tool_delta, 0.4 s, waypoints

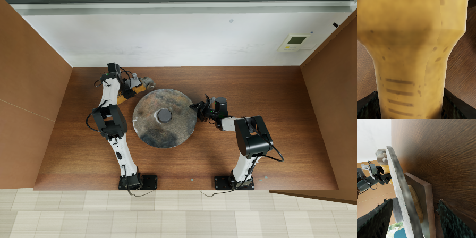R 82 839 394, -81 41 42, 33 91 -25, 61. L -302 837 520, 14 94 32, 55 19 -81, 61. Camera 897, -1 93 37, 100 1 0

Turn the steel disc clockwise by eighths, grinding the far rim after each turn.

R512489511504489486501 L501499497501501501459
